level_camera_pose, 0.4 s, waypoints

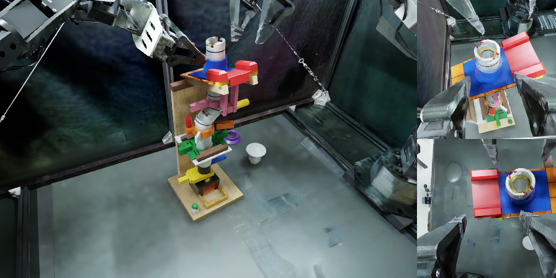R 72 209 504, -40 76 -52, -46 33 83, 67. L -22 233 492, 81 50 32, 37 0 -93, 57. Camera 633, 1 67 74, 100 -1 0
R518552376460576448454533583067 L494558373581550532537500407057

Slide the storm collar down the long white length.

R517554386426552458477539589068 L494558373581550532537500407058
